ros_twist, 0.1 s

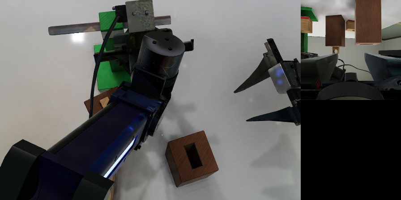R 365 -187 173, -13 90 -42, -99 -14 0, 51. L 546 -30 168, 87 -5 -50, 5 100 -1, 27. Camera 216 11 802, 28 -5 -96, -18 -98 0

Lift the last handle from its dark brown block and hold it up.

right_twist: {linear: {x: 0.000, y: 0.000, z: 0.000}, angular: {x: 0.00, y: 0.00, z: 0.00}}
right_gripper: {position: 0.052}
left_twist: {linear: {x: -0.076, y: 0.009, z: 0.029}, angular: {x: 0.01, y: 0.04, z: 0.01}}
left_gripper: {position: 0.030}
